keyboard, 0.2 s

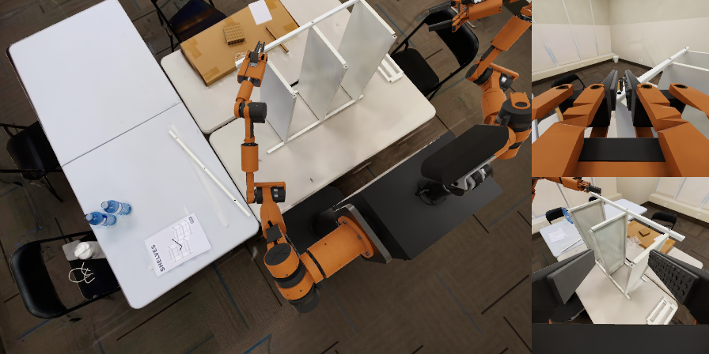R 580 768 773, -81 57 14, 17 0 98, 70. L -22 849 734, 21 22 95, 98 0 -22, 10. Camera 1400, 0 97 25, 100 0 0

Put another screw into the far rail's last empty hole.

R> z2 L> f4 x6
